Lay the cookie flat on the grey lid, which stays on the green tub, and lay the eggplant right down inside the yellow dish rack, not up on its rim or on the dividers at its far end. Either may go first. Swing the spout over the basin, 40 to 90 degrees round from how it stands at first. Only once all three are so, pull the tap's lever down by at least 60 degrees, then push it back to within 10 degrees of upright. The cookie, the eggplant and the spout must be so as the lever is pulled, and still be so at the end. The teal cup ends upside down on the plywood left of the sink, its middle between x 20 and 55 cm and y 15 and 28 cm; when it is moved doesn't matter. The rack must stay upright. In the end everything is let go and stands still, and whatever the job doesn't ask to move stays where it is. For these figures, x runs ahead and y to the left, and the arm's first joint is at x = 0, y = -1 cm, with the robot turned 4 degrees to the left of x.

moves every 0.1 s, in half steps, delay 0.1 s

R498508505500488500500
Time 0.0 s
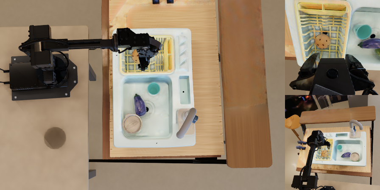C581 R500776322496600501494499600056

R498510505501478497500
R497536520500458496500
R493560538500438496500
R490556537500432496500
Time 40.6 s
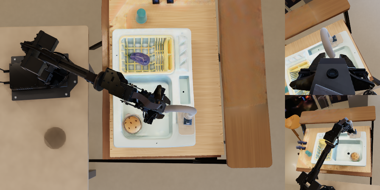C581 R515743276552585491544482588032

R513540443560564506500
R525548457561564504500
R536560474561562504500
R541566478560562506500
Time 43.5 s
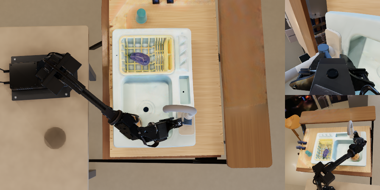C581 R528785273577558524561421494032

R492508493501504490500
R494502494
R496500493
R496498493
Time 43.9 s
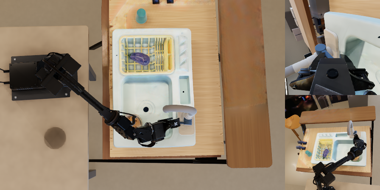C581 R527787273581553524556417493032

R496498493
R497498495
R496498493
R496500493
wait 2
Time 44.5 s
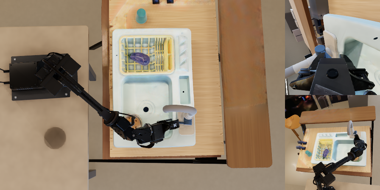C581 R526787272582553523556417492032

R502498504
R502498504
hold
R504496503
R506494503
R512488505499500503500
R515484508498498505500
R519480506496498505500
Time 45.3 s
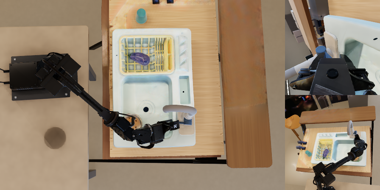C581 R526787271582553522556418491032

R520480507497498504500
R519480510499498510500
R519476506499498514500
R520472507500496516500
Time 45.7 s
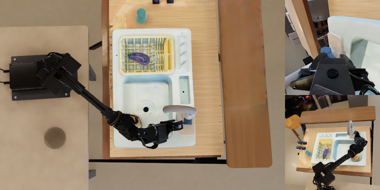C581 R529783271578559521562422490032

R518474508501496518500
R519480506501496522500
R519482501501496527500
R521488500501496527500
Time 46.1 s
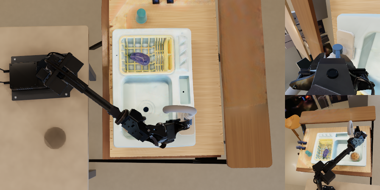C581 R532776271569569522572431490032

R522490499500496525500
R520494499501498522500
R518500499501498520500
R514500501500498513500
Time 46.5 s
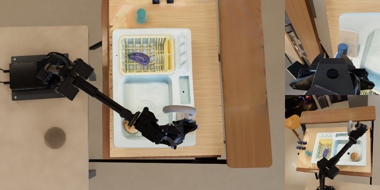C581 R536774270556579524582444490032

R511502503499498510500
R505502504498498505500
R504504503
R505504504
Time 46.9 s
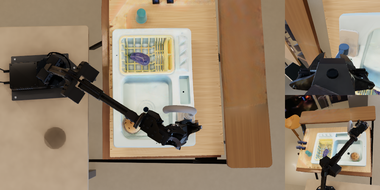C581 R537773270552582525585449490032

R503502505
R502502504
R502504504
R502502504
hold
R502502504
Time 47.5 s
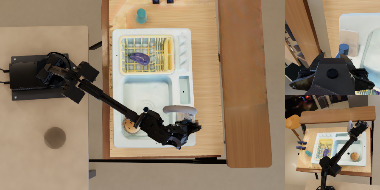C581 R537773270552582525585449490032

R502502504
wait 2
R492492486500500500524
R485482467500500500524
R460472451500502500513
R439468442
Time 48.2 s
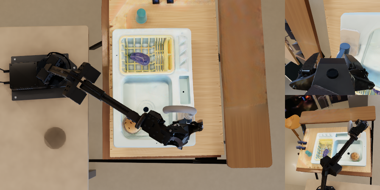C581 R537773270550582526586450492055

R441470445
R454474461
R473476480
R487484493
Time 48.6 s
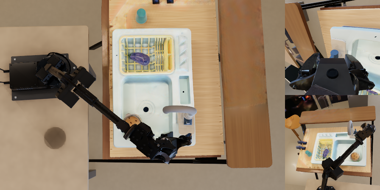C581 R529771260550584524587451489055

R491490496
R491488496
R489486497
R492488498
R493490495
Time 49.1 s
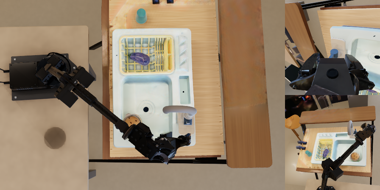C581 R528771260550583524587451489055

R496496497
hold
hold
hold
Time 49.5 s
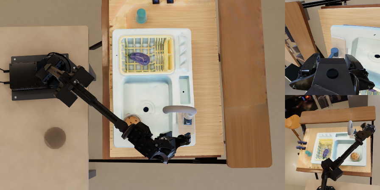C581 R528770261550583524586451490055

hold
hold
hold
hold
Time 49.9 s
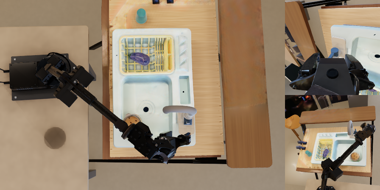C581 R528770261550583524586451490055

hold
hold
hold
hold
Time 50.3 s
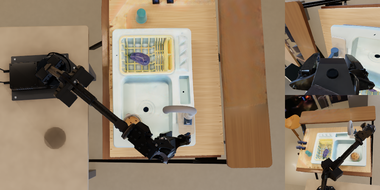C581 R528770261550583524586451490055

hold
hold
hold
hold
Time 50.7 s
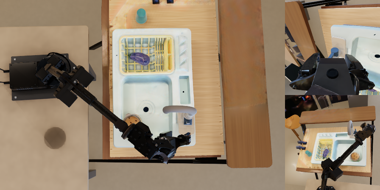C581 R528770261550583524586451490055

done
